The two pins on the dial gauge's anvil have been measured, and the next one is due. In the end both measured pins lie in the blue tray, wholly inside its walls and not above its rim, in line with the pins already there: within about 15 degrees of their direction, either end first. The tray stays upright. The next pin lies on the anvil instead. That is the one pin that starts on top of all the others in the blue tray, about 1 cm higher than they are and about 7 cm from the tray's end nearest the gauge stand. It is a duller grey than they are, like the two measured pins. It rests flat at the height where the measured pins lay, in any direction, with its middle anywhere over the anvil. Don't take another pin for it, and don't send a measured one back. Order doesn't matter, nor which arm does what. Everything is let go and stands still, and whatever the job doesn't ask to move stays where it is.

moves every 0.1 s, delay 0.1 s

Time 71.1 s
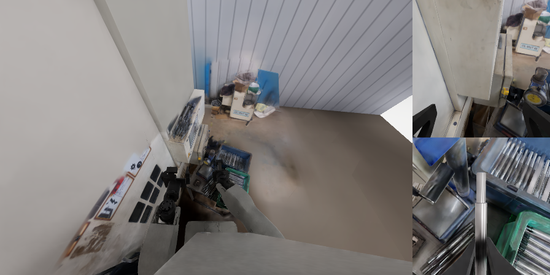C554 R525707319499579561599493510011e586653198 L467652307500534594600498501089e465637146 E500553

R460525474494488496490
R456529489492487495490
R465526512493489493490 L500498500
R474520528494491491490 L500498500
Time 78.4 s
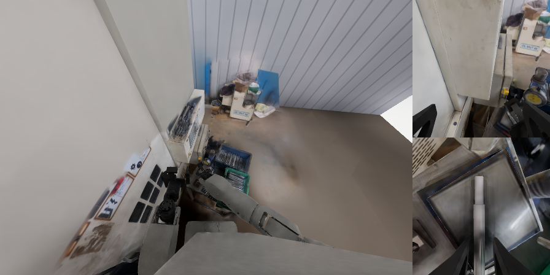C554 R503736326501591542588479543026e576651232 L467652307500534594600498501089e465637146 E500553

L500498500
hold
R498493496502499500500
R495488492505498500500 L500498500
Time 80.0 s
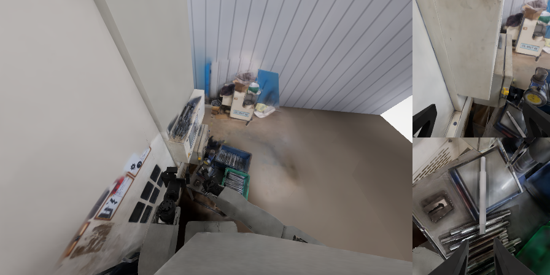C554 R508719309487584552588486544026e599650216 L467652307500534594600498501089e465637146 E500553

R499498500
R499498500 L500498500
R499498500 L500498500
R499498500
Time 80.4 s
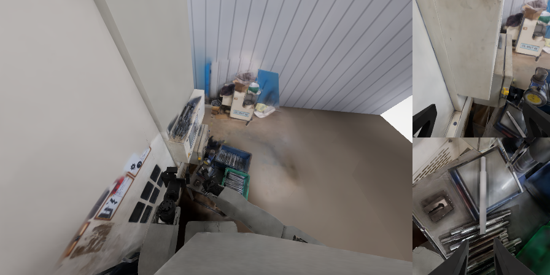C554 R508719309487584552589486544026e599650216 L467652307500534594600498501089e465637146 E500553

R499498500
R499497500 L500498500
R499498500
R500498500
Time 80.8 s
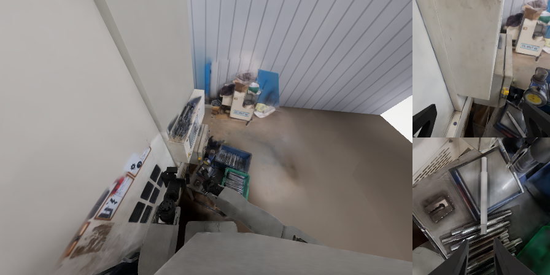C554 R507719309487584552589486544026e599650216 L467652307500534594600498501089e465637146 E500553

R500498500
R500498500
R500498500
R500498500
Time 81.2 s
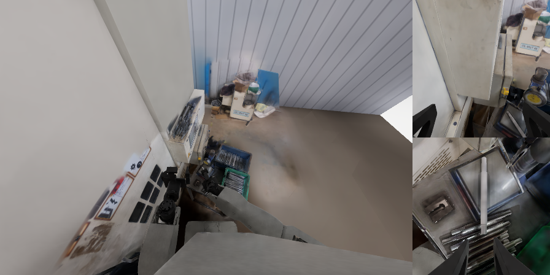C554 R507719309487584552589486544026e599650216 L467652307500534594600498501089e465637146 E500553

R500498500
R500498500 L500498500
hold
R500498500 L500498500
R500498500 L500498500
hold
hold
R500498500
hold
hold
L500498500
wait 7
L500498500
done
